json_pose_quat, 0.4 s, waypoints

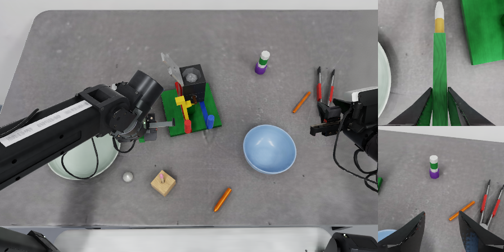R 312 -299 194, 84 18 -51, 20 -98 -1, 35. L 295 122 103, 34 -4 -94, 5 -100 6, 14. Camera -9 14 713, 46 -1 -89, -1 -100 0
{"right": {"position": [0.312, -0.299, 0.194], "rotation": [0.054, -0.865, -0.087, -0.492], "gripper": 0.035}, "left": {"position": [0.295, 0.122, 0.103], "rotation": [0.027, 0.984, 0.029, 0.173], "gripper": 0.014}}

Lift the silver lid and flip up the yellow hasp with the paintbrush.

{"right": {"position": [0.336, -0.189, 0.156], "rotation": [0.176, -0.811, -0.282, -0.482], "gripper": 0.034}, "left": {"position": [0.409, 0.224, 0.060], "rotation": [0.064, 0.956, -0.081, 0.274], "gripper": 0.000}}
